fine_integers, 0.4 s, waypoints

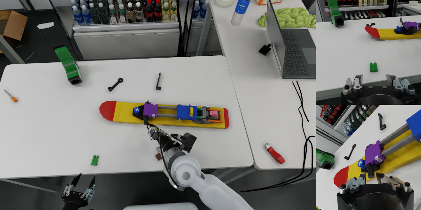R 513 62 66, 74 44 -50, -7 -70 -71, 25. L 313 307 41, 84 -16 -53, -18 -98 0, 56. Camera 168 37 896, 47 -1 -88, -3 -100 0
51338,6192,6646,-22069,4826,-9502,2452,31286,30715,4088,26578,-2432,14805,5581

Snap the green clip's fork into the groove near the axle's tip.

51349,6190,6656,-22074,4832,-9497,2339,31483,30765,3721,26628,-2466,14770,5497
